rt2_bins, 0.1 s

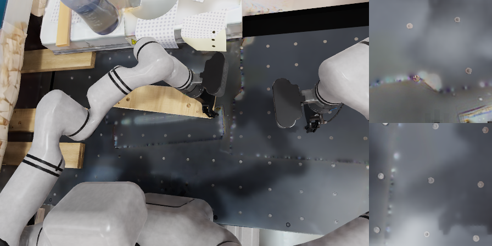R 303 -341 67, 0 0 -100, 99 11 0, 62. L 354 -92 22, -3 -27 -96, -99 14 0, 62. Camera 150 -192 751, 18 26 -95, 5 -96 -26

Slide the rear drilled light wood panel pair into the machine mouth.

0 128 128 128 128 128 128 0 128 137 128 130 127 126 0
